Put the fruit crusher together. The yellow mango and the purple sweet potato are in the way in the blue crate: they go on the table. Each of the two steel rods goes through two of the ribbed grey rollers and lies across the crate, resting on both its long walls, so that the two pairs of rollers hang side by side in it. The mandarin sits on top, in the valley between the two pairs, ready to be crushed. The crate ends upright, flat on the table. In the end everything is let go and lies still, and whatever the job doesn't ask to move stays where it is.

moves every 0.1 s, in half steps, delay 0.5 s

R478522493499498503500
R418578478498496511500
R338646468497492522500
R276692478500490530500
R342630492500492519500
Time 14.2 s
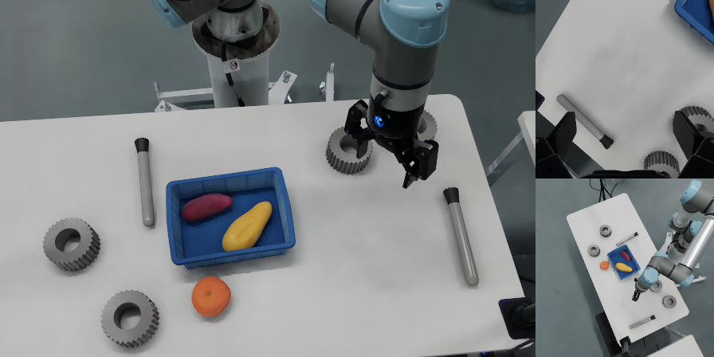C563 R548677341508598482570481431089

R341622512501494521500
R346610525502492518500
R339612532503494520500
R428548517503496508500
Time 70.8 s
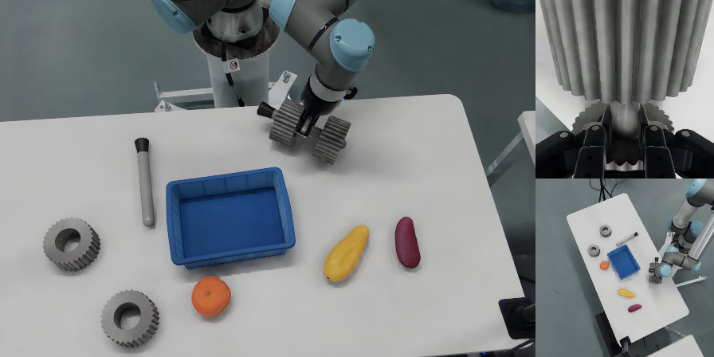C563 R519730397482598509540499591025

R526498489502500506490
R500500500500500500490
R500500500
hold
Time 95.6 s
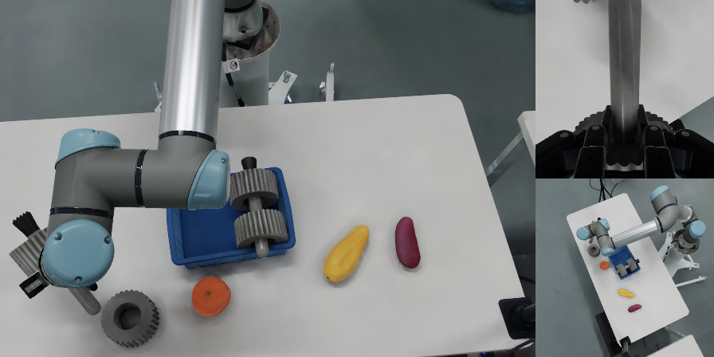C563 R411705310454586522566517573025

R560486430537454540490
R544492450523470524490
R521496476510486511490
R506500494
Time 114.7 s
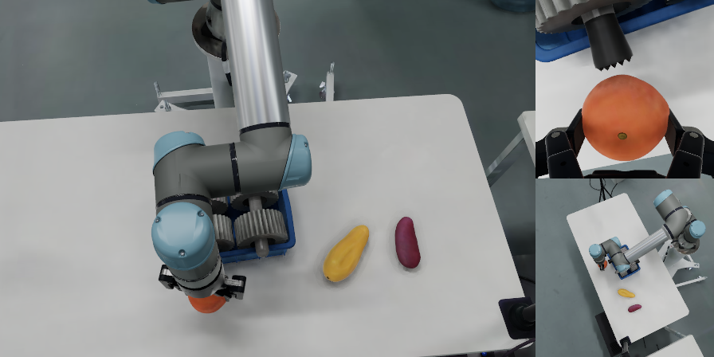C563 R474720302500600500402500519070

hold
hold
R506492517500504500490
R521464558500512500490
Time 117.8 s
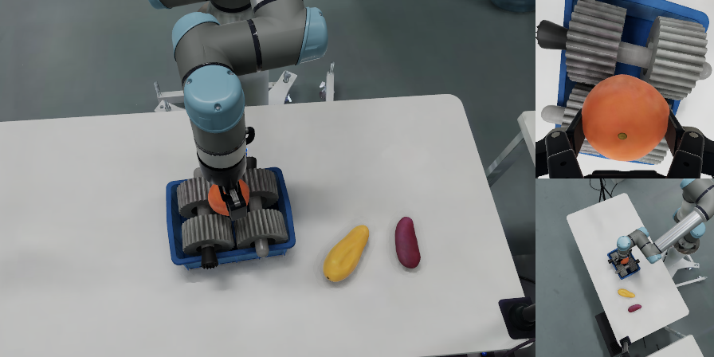C563 R482706342500600500464500593070

R498504501502500499519
R498504501502500499519
R500502500500500500519
R500500500500500500512
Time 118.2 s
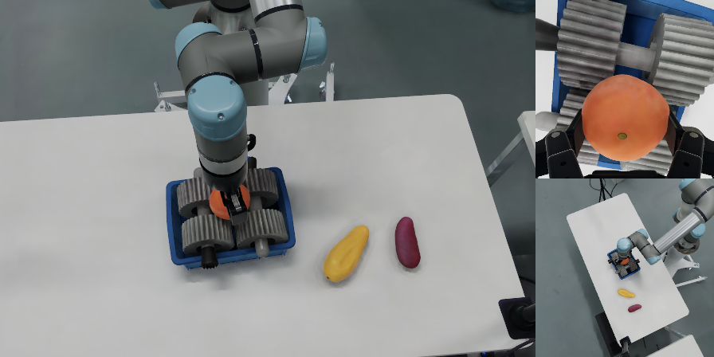C563 R482710342500600500464500593070

R500488500
R500474500
R500466500
R500464500
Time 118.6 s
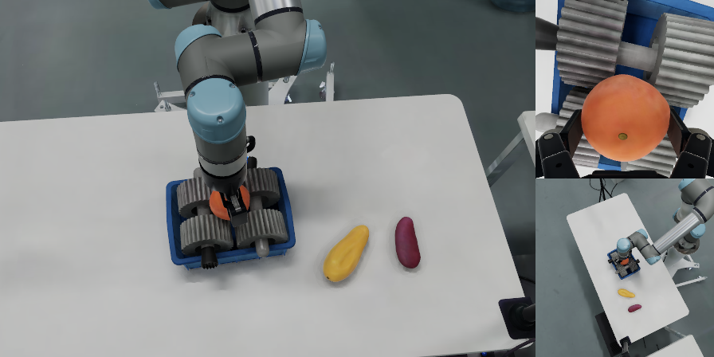C563 R482711343500600501464499593077

R500470500
R499470498
R499470498
R499464498
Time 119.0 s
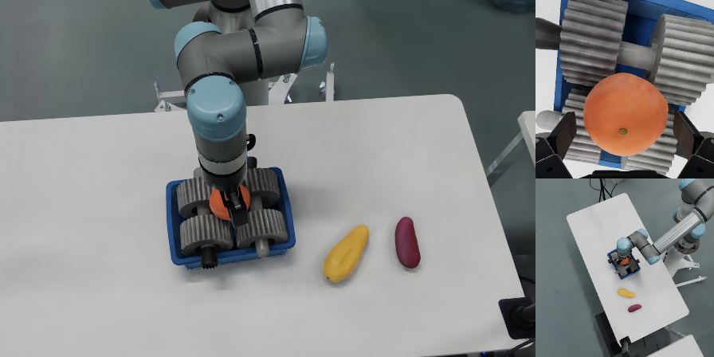C563 R482708343500600501464499593089

R500464500
R500470500
R500484500
R502494499
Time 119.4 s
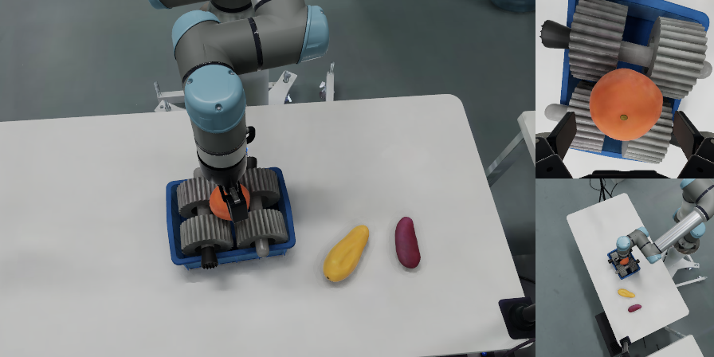C563 R482704343500600501464499593089

hold
hold
R462462512
R390394541
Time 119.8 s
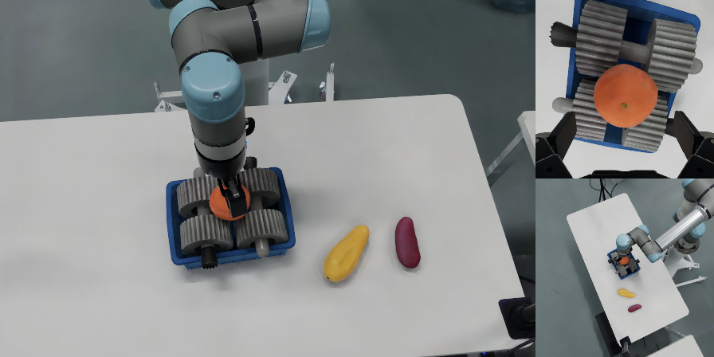C563 R482698342500600501464499593089

R361366558
R410412540
R475474513
hold
hold
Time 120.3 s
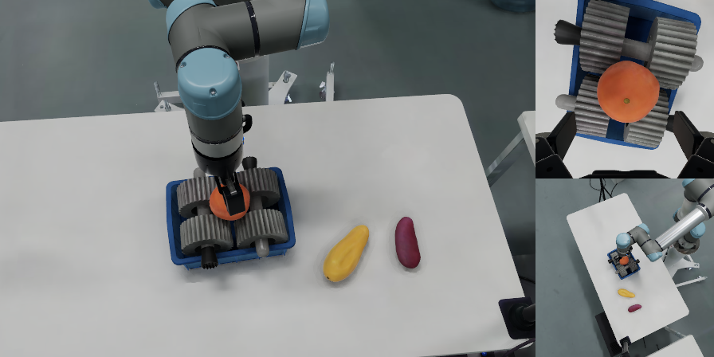C563 R478693344500600501463499593089

hold
hold
hold
hold
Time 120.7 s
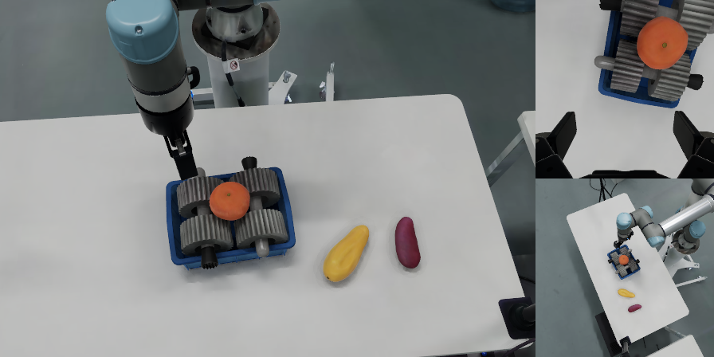C563 R464679350500600501464499593089

hold
hold
hold
hold
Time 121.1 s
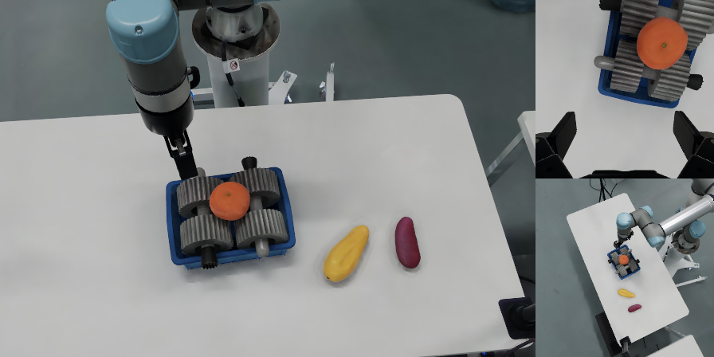C563 R464679350500600500464500593089

hold
hold
hold
hold
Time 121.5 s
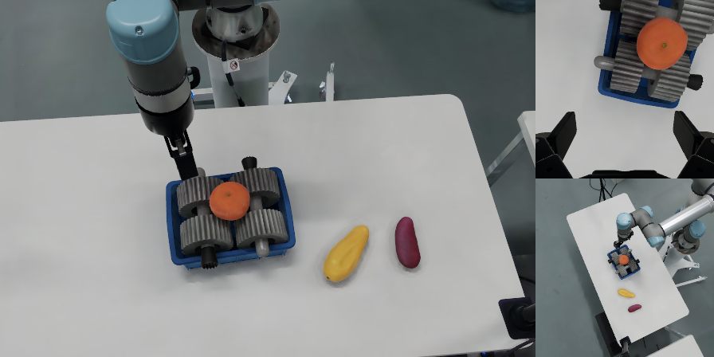C563 R464679350500600501464499593089

done
